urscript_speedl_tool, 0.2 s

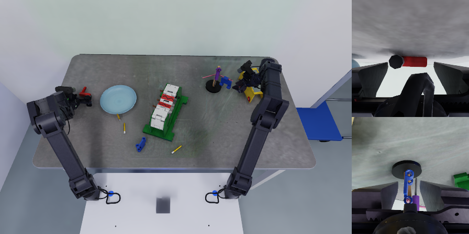R 339 813 698, -50 78 38, -66 -7 -75, 35. L -507 905 685, 12 48 87, -99 3 12, 82. Camera 928, 2 85 52, 100 -2 0

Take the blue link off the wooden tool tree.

speedl(in_tool([0.009, -0.015, 0.025, -0.02, -0.03, 0.05]), a=5) # right
rq_move(150) # right
speedl(in_tool([0.000, 0.000, 0.000, 0.00, 0.00, 0.00]), a=5) # left
rq_move(14) # left
